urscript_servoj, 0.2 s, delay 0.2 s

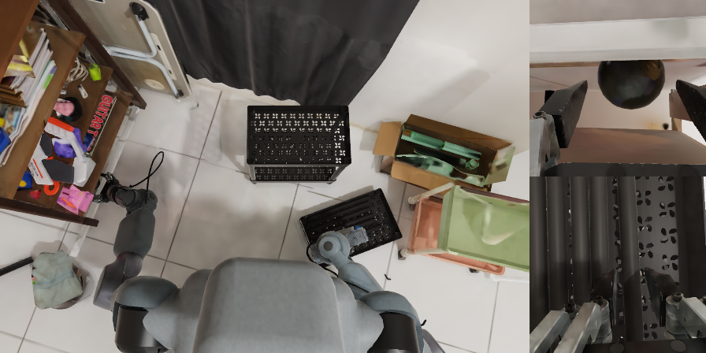R joints -85 60 0 108 83 18 77, 203 -283 79, 16 -34 -93, -91 -41 0, 26. L joints 61 -62 -19 -49 116 21 44, 352 669 41, 28 81 -51, -94 33 0, 72. Camera 108 9 1445, 22 1 -98, 6 -100 0
servoj([-1.4912, 1.0492, -0.0057, 1.8862, 1.4557, 0.3131, 1.3414]) # right
rq_move(189) # right
servoj([1.0687, -1.0893, -0.3281, -0.8527, 2.0287, 0.3642, 0.7697]) # left
rq_move(74) # left

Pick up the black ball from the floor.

servoj([-1.5176, 1.0631, 0.0149, 1.9378, 1.4251, 0.2942, 1.3799]) # right
rq_move(187) # right
servoj([1.0250, -1.0922, -0.3284, -0.7682, 2.0217, 0.3637, 0.7194]) # left
rq_move(73) # left
